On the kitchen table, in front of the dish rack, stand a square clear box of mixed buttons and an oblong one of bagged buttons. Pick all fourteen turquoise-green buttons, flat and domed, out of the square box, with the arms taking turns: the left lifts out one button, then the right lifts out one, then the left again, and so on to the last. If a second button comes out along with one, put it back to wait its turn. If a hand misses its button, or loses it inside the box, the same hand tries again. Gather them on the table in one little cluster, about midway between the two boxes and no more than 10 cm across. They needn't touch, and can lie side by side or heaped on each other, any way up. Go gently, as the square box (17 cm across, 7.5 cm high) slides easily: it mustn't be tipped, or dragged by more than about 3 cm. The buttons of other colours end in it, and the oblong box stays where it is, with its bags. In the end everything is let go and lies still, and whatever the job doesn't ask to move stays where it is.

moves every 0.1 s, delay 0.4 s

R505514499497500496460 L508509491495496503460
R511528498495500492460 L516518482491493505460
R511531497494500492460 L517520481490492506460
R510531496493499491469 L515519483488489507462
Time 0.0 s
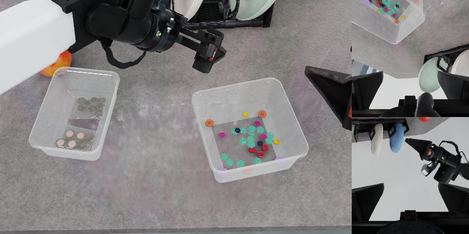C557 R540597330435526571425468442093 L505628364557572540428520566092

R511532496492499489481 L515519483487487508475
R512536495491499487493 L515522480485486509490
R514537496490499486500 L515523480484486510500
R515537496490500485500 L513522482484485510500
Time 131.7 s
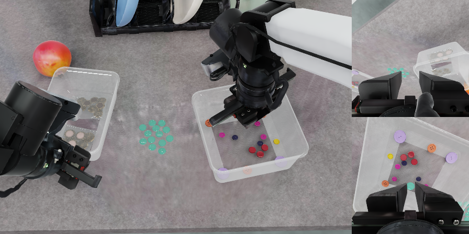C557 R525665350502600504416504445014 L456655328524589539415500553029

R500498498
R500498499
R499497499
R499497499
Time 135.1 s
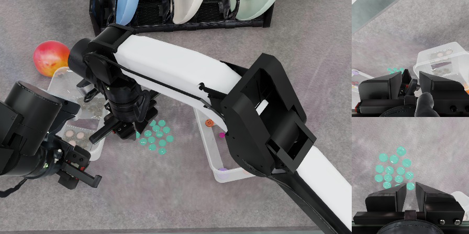C557 R474678352502600504427504432016 L456655328524589539415500553029

R519449497499499499512
R533453496499499499500
R536461499
R532468500501500501500
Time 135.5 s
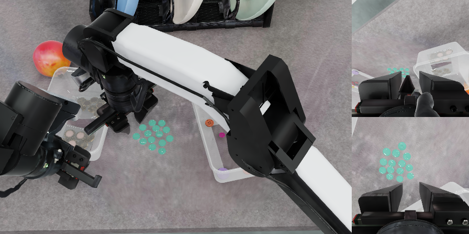C557 R473668353500600505427504432033 L456655328524589539415500553029

R519486499
R506497500
R500504501
R500504501
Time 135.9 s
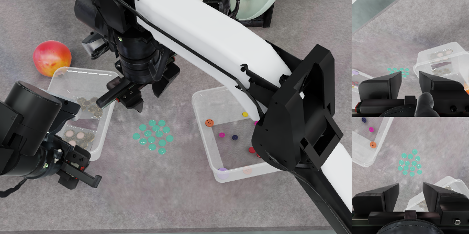C557 R482651352500600505426503432040 L456655328524589539415500553029

R500504501
R500504501
R500503501
R500502500
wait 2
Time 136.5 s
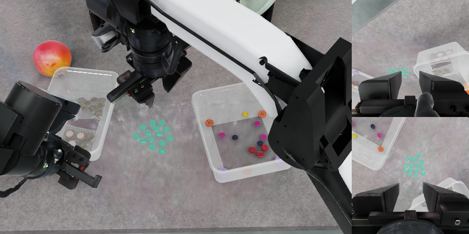C557 R486647351500600506426503433040 L456655328524589539415500553029

hold
hold
hold
hold
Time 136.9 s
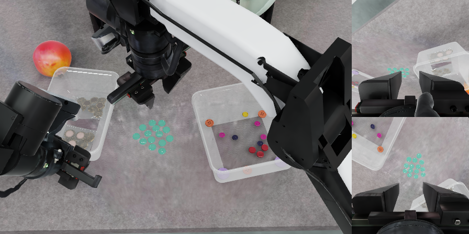C557 R486648351500600505427504432040 L456655328524589539415500553029

hold
hold
hold
hold
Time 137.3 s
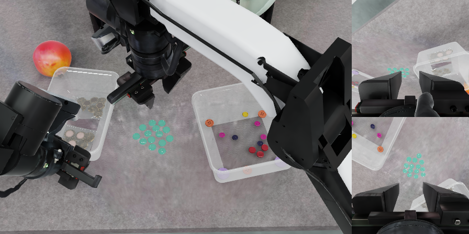C557 R486648351500600505427504432040 L456655328524589539415500553029

hold
hold
hold
hold
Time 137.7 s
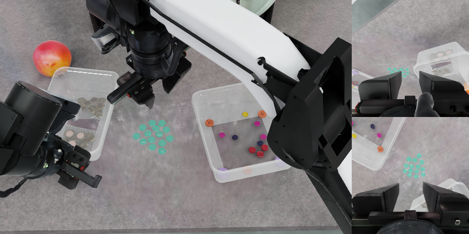C557 R486648351500600505427504432040 L456655328524589539415500553029

done
